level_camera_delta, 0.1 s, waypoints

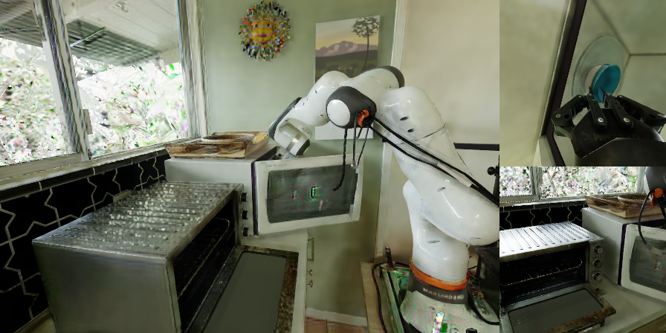R 34 349 1046, -63 77 -2, -77 -63 -2, 21. Camera 476, -1 22 97, 100 4 0

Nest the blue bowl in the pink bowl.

R510490500500499499507
